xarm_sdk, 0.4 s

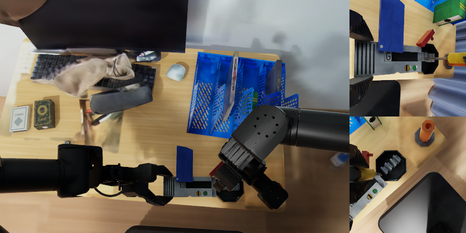R 285 -73 171, -1 0 -100, -75 67 1, 22. L 271 88 54, 5 -64 -76, -100 -7 -1, 64. Camera 148 61 1071, 34 2 -94, 6 -100 0
right.set_servo_cartesian([284.9, -72.6, 170.7, 179.7, -0.3, -131.7])
right.set_gripper_position(174)
left.set_servo_cartesian([271.1, 87.8, 54.0, -179.3, -40.3, -86.6])
left.set_gripper_position(505)

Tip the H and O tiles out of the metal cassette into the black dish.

right.set_servo_cartesian([284.9, -72.8, 170.7, 179.7, -0.3, -131.6])
right.set_gripper_position(0)
left.set_servo_cartesian([278.9, 149.1, 25.5, -179.2, -40.7, -86.6])
left.set_gripper_position(180)
